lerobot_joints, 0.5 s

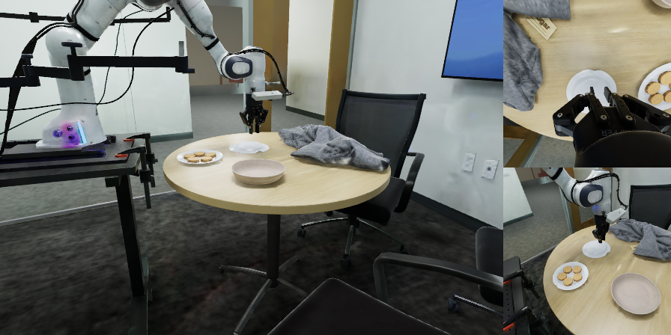R joints 8 44 -1 -98 2 141 -107, 662 82 94, 0 0 -100, -94 -35 0, 30. Camera 326 -1248 415, 22 91 -34, 97 -24 0
{"j1.pos": 8.2, "j2.pos": 43.8, "j3.pos": -1.3, "j4.pos": -98.1, "j5.pos": 2.4, "j6.pos": 141.5, "j7.pos": -106.6, "grip.pos": 34}

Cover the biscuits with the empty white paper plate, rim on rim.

{"j1.pos": 5.9, "j2.pos": 49.3, "j3.pos": -1.7, "j4.pos": -92.5, "j5.pos": 2.8, "j6.pos": 141.4, "j7.pos": -108.3, "grip.pos": 48}
